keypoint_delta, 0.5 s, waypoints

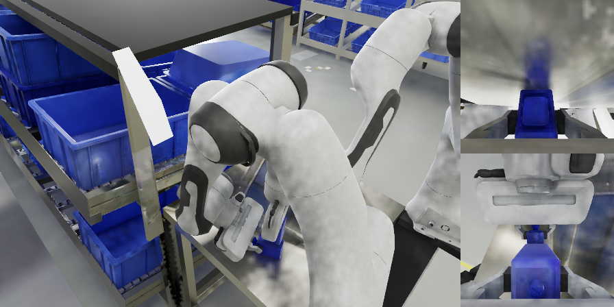R 128 712 608, 0 100 -1, 38 1 92, 46. L 90 808 620, 80 50 -33, 38 0 93, 41. Camera 843, 0 61 79, 100 0 0

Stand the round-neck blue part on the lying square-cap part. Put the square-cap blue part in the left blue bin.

R489525501516500545480499460 L500504501484500463515500538
